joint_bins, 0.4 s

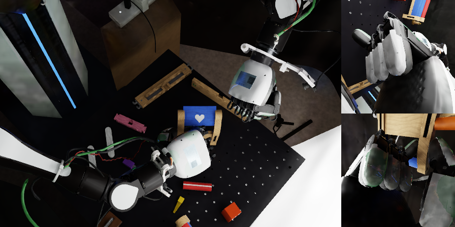R joints -25 -94 109 -70 49 33, 447 50 87, -70 63 -33, -65 -76 -7, 14, tips 38 91 68, 39 52 72, 24 75 5, 40 72 -8, 55 70 -20. L joints 8 -71 108 115 -67 9, 566 208 140, 18 13 -97, 5 -99 -13, 24, tips 17 -98 81, 18 -47 82, 14 -73 18, 31 -73 7, 48 -74 -3. Camera 647 -201 913, -28 30 -91, 73 68 0

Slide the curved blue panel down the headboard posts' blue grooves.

127 126 132 129 131 127 0 128 128 128 128 128 128 128 128 128 128 128 128 128 128 128 129 127 132 126 131 120 80 128 128 128 128 128 128 128 128 128 128 128 128 128 128 128
